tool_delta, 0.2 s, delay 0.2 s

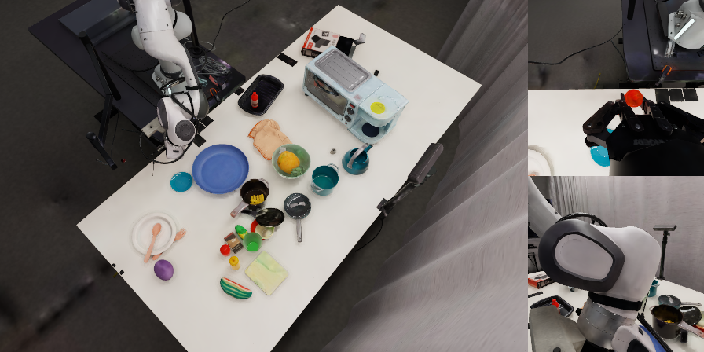R -410 1268 806, -43 82 38, 67 1 74, 34. Camera 1380, 0 89 45, 100 0 0

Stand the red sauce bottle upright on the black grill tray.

R518633453499500500466
